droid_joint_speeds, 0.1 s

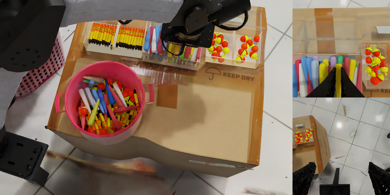R joints -14 78 99 -85 -5 -12, 273 -362 298, 45 -2 -89, -3 -100 1, 94. L joints -50 124 98 -50 -23 -54, 353 -7 55, 44 8 -89, 12 -99 -3, 11. Camera -92 -57 720, 38 12 -92, 30 -95 0

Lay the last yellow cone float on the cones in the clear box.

[0.00, 0.00, 0.00, 0.00, 0.00, 0.00, 0.00, 0.02, 0.02, 0.05, -0.05, 0.02, -0.10, 0.90]
